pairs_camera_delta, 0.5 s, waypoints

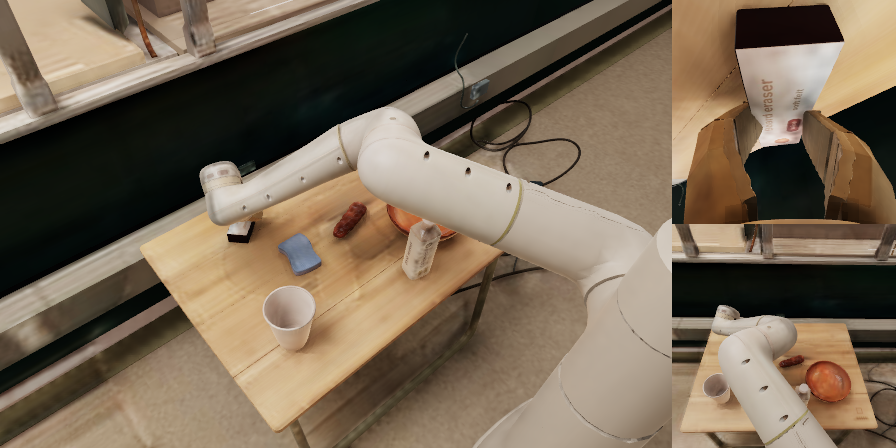R -236 -32 1282, -5 11 99, -99 -15 -3, 83. Camera 952, 0 -69 -73

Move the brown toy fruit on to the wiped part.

position x=+61 y=-27 z=-32 rotation rx=-0.7 ry=+4.5 rz=+3.0 grip=+7
